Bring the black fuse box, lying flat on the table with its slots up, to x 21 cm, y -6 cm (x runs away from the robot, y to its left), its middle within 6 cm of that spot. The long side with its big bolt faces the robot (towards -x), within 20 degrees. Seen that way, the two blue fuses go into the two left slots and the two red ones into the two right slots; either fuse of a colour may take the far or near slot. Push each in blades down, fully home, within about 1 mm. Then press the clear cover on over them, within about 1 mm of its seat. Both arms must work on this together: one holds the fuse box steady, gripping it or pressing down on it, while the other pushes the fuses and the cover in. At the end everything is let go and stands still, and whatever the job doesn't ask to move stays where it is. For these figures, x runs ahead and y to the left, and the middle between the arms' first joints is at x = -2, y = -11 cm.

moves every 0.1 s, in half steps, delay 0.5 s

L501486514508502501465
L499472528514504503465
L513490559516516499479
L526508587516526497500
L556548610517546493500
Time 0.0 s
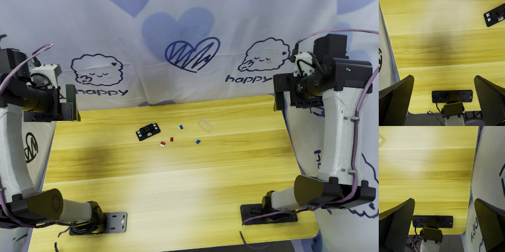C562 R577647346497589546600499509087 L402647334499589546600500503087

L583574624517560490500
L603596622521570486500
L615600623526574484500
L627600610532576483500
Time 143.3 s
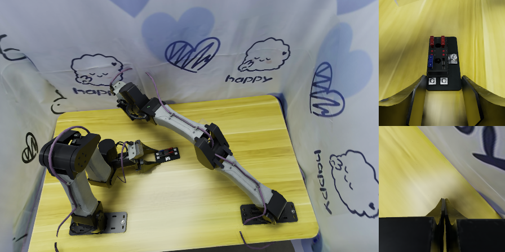C562 R430705377435560547559500581000 L467715328595515526526503404050

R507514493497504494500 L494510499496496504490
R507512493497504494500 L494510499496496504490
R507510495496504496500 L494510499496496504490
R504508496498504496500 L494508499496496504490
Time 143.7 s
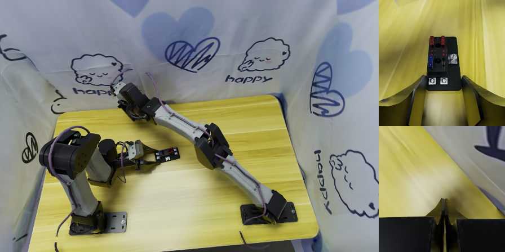C562 R431706376437562546559500581000 L467715328595515526526503404050

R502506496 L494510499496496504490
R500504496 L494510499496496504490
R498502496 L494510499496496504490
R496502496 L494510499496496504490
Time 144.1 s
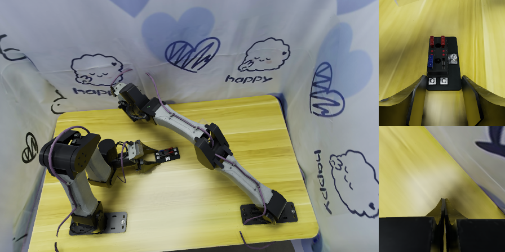C562 R432707376437563546559500581000 L467715328595515526526503404050

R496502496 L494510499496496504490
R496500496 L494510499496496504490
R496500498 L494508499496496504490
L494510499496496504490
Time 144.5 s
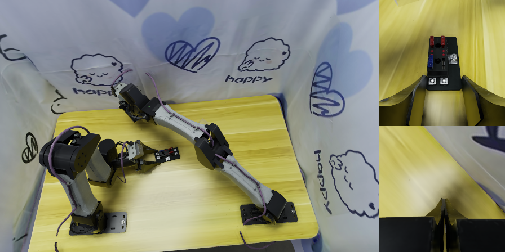C562 R433707376439564547561499579000 L467715328595515526526503404050

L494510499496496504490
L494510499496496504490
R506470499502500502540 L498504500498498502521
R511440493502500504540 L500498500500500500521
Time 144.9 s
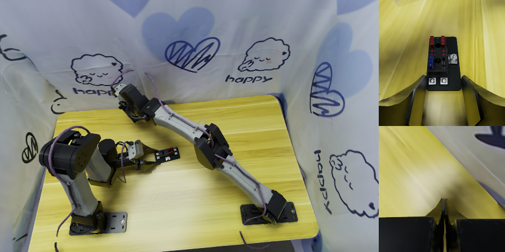C562 R433708375440565547561500579000 L467715328595515526526503404050

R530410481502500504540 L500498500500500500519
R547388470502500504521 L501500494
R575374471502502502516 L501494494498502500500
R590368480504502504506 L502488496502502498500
